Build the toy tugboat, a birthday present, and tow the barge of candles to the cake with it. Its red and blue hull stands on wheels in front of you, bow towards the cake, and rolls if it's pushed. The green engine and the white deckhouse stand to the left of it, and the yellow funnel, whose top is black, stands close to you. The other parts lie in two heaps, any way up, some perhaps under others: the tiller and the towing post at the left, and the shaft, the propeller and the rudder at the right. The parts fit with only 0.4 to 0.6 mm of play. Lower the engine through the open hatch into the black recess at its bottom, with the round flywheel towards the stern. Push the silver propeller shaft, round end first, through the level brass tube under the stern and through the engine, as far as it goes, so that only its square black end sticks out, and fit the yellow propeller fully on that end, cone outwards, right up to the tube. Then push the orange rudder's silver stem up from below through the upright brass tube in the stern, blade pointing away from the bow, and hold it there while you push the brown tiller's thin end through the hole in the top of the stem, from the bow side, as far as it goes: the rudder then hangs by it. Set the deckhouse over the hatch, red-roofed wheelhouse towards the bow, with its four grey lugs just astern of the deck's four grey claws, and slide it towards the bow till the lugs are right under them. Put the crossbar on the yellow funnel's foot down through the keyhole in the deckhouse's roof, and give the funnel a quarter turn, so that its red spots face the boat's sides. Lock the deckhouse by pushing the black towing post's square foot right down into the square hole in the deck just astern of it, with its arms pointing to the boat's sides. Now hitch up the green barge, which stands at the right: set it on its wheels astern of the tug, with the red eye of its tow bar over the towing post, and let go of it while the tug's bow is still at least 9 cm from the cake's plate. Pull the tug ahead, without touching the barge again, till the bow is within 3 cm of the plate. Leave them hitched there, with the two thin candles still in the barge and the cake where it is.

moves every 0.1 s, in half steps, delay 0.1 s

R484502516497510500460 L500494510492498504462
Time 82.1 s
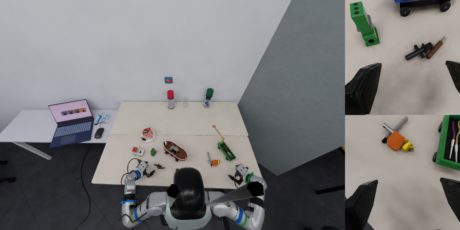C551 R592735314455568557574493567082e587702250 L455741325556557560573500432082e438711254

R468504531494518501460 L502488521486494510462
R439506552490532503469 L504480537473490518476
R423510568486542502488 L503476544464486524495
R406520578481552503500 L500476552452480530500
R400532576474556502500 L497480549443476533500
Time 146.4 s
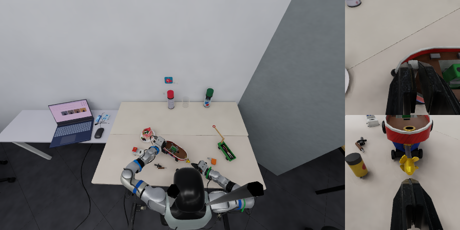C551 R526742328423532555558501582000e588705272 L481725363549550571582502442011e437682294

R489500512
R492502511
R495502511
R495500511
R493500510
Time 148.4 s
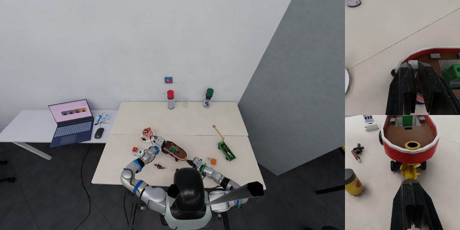C551 R518741334423532555558502581000e584710278 L481725363549550571582502442011e437682294

hold
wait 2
R495500504
R490500508501498498500
R486502510
R487502508
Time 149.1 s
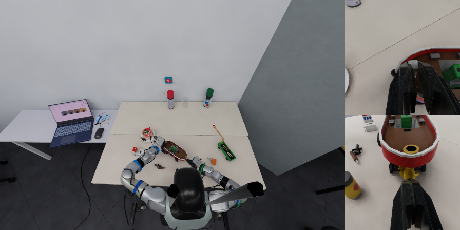C551 R517741335422532554558501582000e583710279 L481725363549550571582502442011e437682294

R491502506
R494502505
R494502505
R492502504
R492502504
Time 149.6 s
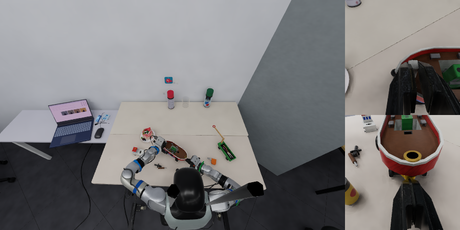C551 R515741337422532554558501582000e582711281 L481725363549550571582502442011e437682294

R495502504
hold
hold
hold
hold
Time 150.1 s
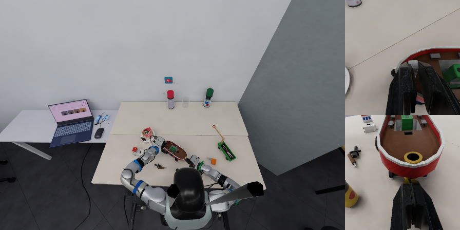C551 R514741337422532554557501582000e582711281 L481725364549550572582502443011e437682294

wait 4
R512496489 L503500500500502500514
R524492480498500503500 L503500500500502500507
R542482468496500499500 L500494493500502497500
R550468467495498497500 L501480488503502495500
R553470476489494480500 L495474482503502495500
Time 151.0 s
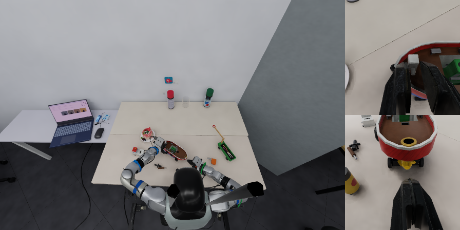C551 R522741333425538554559500581000e585706279 L479726362548552571582502443018e437681292

R551476487482492466500 L495472482
R551490494473490452540 L493464478503506500500
R553500493467490445540 L494458474502512504500
R559508492463492442540 L496466461494526515500
R566514493462494439536 L501478447488538524500
